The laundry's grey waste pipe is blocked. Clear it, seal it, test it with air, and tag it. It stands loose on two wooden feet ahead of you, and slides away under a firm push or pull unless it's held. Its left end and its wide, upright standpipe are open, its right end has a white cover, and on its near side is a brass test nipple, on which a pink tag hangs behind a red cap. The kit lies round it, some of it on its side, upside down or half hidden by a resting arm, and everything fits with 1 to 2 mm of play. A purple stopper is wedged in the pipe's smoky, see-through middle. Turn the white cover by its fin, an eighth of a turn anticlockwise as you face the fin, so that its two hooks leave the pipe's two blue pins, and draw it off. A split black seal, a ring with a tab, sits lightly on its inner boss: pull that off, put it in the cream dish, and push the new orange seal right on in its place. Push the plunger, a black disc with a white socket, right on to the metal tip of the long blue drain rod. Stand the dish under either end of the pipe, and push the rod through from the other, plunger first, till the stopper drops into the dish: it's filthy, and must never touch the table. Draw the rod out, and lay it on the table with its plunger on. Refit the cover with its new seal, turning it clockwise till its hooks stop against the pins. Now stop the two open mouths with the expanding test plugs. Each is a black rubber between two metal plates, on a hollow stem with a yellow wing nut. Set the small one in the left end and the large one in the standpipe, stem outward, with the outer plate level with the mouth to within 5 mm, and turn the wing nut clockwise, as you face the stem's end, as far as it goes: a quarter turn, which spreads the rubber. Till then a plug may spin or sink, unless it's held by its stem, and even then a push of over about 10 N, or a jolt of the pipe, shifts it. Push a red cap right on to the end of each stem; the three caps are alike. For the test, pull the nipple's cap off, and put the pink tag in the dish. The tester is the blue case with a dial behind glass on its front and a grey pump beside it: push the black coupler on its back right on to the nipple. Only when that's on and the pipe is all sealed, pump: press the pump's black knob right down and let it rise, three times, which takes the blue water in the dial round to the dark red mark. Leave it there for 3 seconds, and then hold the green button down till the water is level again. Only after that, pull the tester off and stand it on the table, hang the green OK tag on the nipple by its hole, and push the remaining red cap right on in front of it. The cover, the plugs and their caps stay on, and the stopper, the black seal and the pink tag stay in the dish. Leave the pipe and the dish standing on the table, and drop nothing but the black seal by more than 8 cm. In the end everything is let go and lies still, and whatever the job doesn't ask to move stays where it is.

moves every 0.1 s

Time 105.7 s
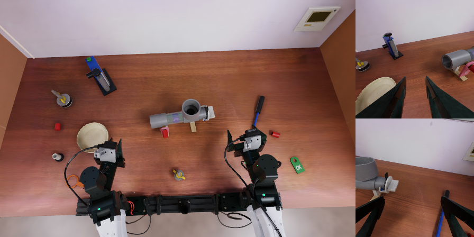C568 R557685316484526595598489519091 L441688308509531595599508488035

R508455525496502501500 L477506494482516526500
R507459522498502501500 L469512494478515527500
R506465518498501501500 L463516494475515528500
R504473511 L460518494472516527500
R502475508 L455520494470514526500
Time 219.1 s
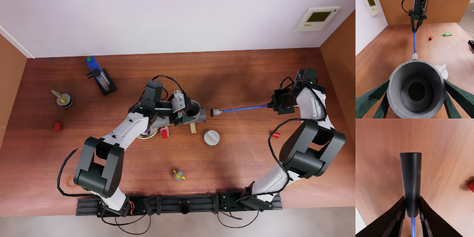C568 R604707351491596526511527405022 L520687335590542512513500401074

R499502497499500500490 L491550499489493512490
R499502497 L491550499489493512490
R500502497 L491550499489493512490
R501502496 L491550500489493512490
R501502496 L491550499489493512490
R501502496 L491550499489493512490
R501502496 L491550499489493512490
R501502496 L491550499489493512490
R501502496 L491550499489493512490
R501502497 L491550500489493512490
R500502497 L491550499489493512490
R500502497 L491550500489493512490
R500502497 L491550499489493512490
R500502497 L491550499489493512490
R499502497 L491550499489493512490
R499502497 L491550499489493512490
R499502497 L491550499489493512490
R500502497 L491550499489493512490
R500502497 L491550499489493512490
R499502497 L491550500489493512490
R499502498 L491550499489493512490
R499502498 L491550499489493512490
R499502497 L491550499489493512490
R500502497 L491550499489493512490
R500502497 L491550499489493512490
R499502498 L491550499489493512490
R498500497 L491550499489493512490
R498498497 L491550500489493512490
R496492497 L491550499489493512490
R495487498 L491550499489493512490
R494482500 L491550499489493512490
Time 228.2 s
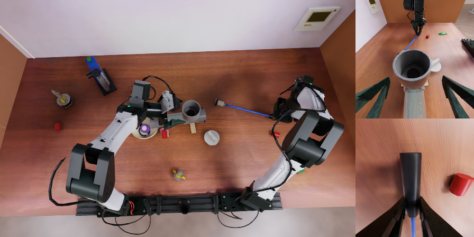C568 R611721341491600503473500404022 L510684332590543510512497401091

R505500500 L497491503
R505501500 L497492503
R505500500 L497492503
R504501500 L497493503
R504500500 L497493503
R504500500 L497493503
R505501500 L497493503
R504501500 L497493503
R504501500 L497493503
R504501500 L498495503
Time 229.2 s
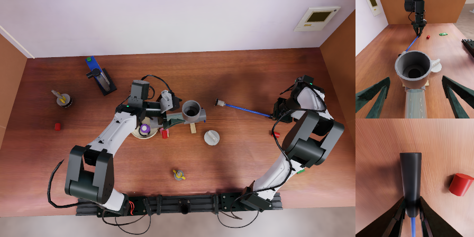C568 R611721341491600503472500404022 L509683333590542511513498401091

R504501500 L499497502
R504500500 L500498502
R504500500 L500498502
R504500501 L500498502
R503500501 L500498502
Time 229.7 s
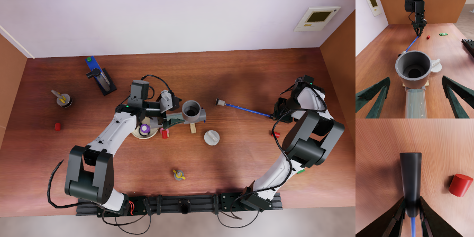C568 R611721341492600503471500404022 L509683333590542511513498401091

R502501501 L500498502
R502501500 L500498502
R502501500 L500498502
R502501500 L500498502
R502501500 L500498502
R502501500 L500498502
L500498502
L500498502
L500498502
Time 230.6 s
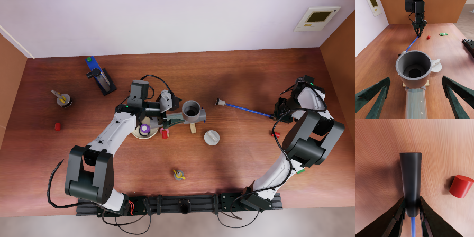C568 R612721342492600503471500404022 L509683333590542511513498401091

L500498501
hold
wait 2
R499504497499500500490 L492505495496496503500
R498509495 L483510491491491505500
R498513494 L465510483487484508500
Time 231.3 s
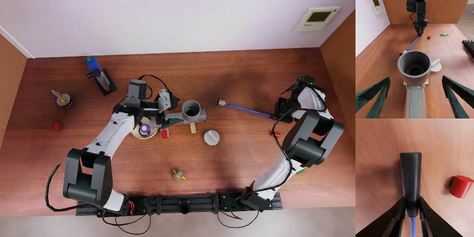C568 R612722342492600503471501404022 L506681332589544513517496402091

R497517492497500501490 L452514474483478510500
R496517491497500501490 L443515469482475511500
R496517492497500501490 L440514468481474512500
R496512492497500501527 L438518467481473512488
R496510493498500501527 L437521467481473513488
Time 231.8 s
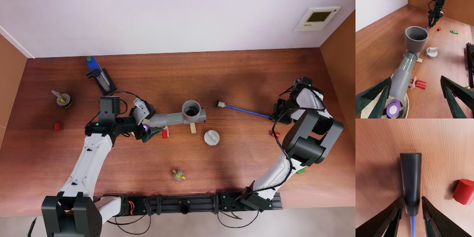C568 R612724341493600502471500404039 L482681321576558529548479415083

R498499497500499500516 L436528465480473513493
R500489501502500499500 L436533465480474514500
R500480501502499499500 L435536463479474514500
R501471502503498498500 L435537461478475514500
R495465498502490497500 L434536461478476515500
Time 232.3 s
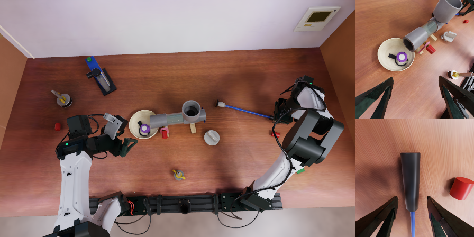C568 R612722341492600501471498404047 L454688308554575537580469448079

R488461493501481495500 L434535461477477515500
R483460493502468492500 L435535459476477514500
R477463495503457489500 L435534457476477513500
R469470491501451488500 L435533456475476512500
R466477485498448488500 L436533455474475511500
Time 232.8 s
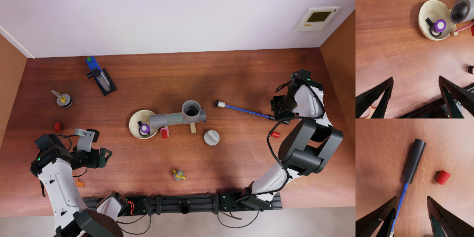C568 R603709338500600501510501401047 L425697295528590532596473490079

R466480483497448487500 L437530454473475511500
R468480483497448487500 L437527454473475511500
R468479485497448486500 L436524454474474511500
R469479485497448486500 L434524455475472511500
R468480484496448485500 L440524459477474509500
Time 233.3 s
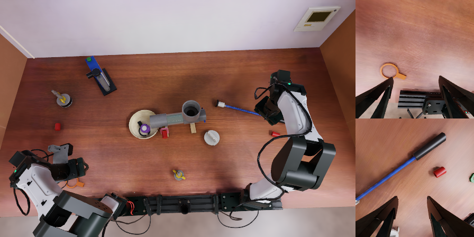C568 R588702331514599502567492426047 L399706280508599514594488531079

R469480483496448485500 L447525463479477507500
R469480484496448484500 L464526473484484505500
R469480484495449484500 L477527481488489502500
R469481483495449483500 L490523487491494500500
R469482482494449482500 L498520489493496499500
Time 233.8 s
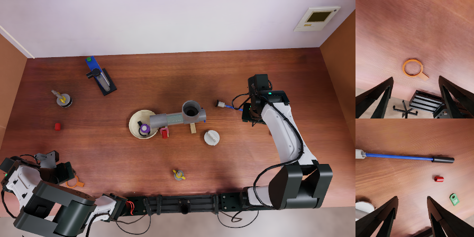C568 R574694325526596513595476481047 L385713274501600504588498547079

R469482481494450481500 L502515490494498499500
R469482482494451480500 L505514489494498497500
R470482481494451479500 L507515489493498497500
R471483481495452478500 L507514489493498497500
R471480483496452477500 L507514490493498497500
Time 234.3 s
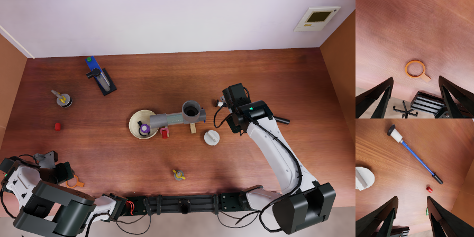C568 R561685319534590528580456540047 L384714274499600504588499548079

R470478485497453477500 L507514490494499496500
R470478485497454476500 L507514490494499496500
R470478485498454475500 L507514491494499496500
R469476487499454474500 L507514490494499497500
R468474488501455474500 L507514490494499497500
